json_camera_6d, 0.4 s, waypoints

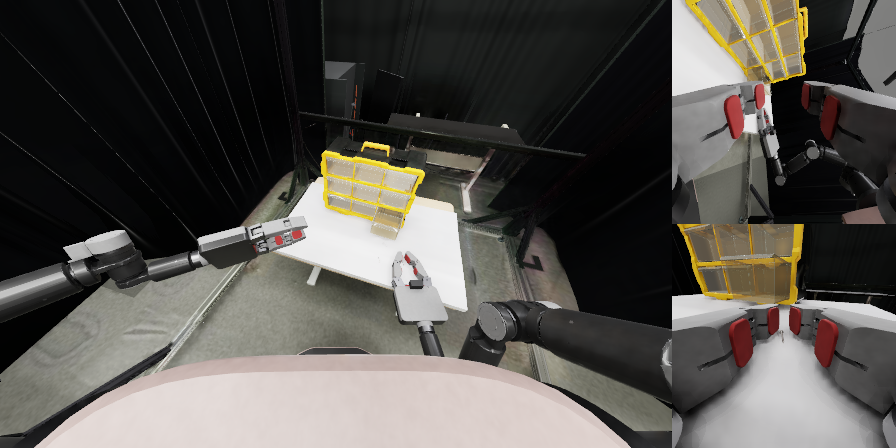R 274 125 773, 0 -70 72, 100 1 0, 21. L -104 13 591, 89 -27 36, 21 -45 -87, 61. Base. Camera 681, 0 -66 -75
{"right": {"position": [0.274, 0.125, 0.773], "rotation": [0.009, -0.715, -0.699, 1.000, 0.008, 0.005], "gripper": 0.021}, "left": {"position": [-0.104, 0.013, 0.591], "rotation": [-0.397, -0.851, 0.344, 0.212, -0.449, -0.868], "gripper": 0.061}, "base": [0.000, 0.000, 0.000]}

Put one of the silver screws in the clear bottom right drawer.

{"right": {"position": [0.274, 0.125, 0.770], "rotation": [0.007, -0.716, -0.698, 1.000, 0.006, 0.004], "gripper": 0.021}, "left": {"position": [-0.105, 0.013, 0.591], "rotation": [-0.398, -0.851, 0.344, 0.211, -0.450, -0.868], "gripper": 0.060}, "base": [0.000, 0.000, 0.000]}
